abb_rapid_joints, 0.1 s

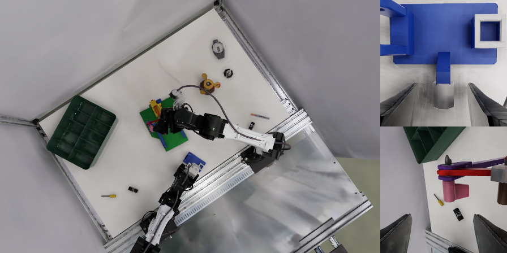R joints 39 96 99 -38 -4 65, 341 33 319, 59 58 -56, -10 -64 -76, 63. L joints -64 70 18 5 4 3, 113 56 27, 25 -65 -71, -93 -37 1, 47. Camera 205 -15 1425, 6 -4 -100, -56 -83 0
T_ROB_R: MoveAbsJ [39.3,96.1,99.1,-37.8,-4.4,64.9], vmax, fine, tool0;
T_ROB_R: g_MoveTo 63.1;
T_ROB_L: MoveAbsJ [-63.5,69.7,18.4,4.9,3.6,2.6], vmax, fine, tool0;
T_ROB_L: g_MoveTo 46.7;

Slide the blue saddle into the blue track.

T_ROB_R: g_MoveTo 63.4;
T_ROB_L: MoveAbsJ [-63.6,69.7,18.3,5.1,3.6,2.9], vmax, fine, tool0;
T_ROB_L: g_MoveTo 43.2;
